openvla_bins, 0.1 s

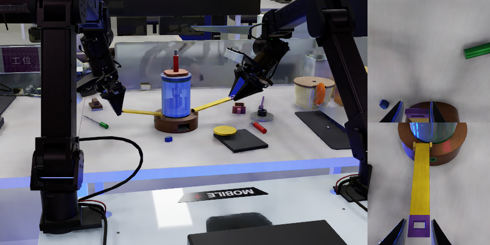R 140 -73 1257, -67 75 0, -36 -33 87, 24. L -167 -33 1144, 24 88 42, -37 -32 87, 26. Camera 437, 1 -94 -35

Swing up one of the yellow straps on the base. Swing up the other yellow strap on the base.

128 128 128 128 128 128 57 128 128 129 128 128 128 62
